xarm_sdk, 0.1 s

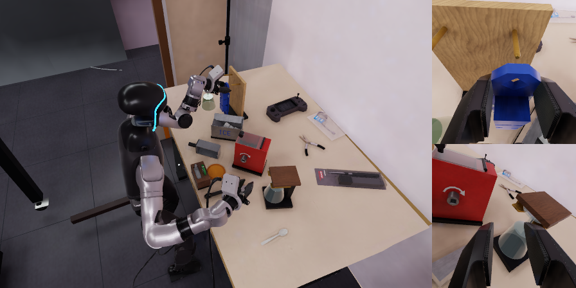R 296 -236 190, 83 53 -19, 56 -76 34, 30. L 418 240 210, 88 5 -47, 7 -100 1, 36. Camera 29 -636 965, 23 60 -77, 93 -36 0
right.set_servo_cartesian([295.8, -235.6, 190.5, 119.4, -66.9, 95.1])
right.set_gripper_position(316)
left.set_servo_cartesian([417.7, 239.7, 209.9, 178.5, -62.2, 5.2])
left.set_gripper_position(373)

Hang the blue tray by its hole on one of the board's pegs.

right.set_gripper_position(317)
left.set_servo_cartesian([418.3, 238.4, 210.8, 178.5, -62.2, 5.4])
left.set_gripper_position(0)
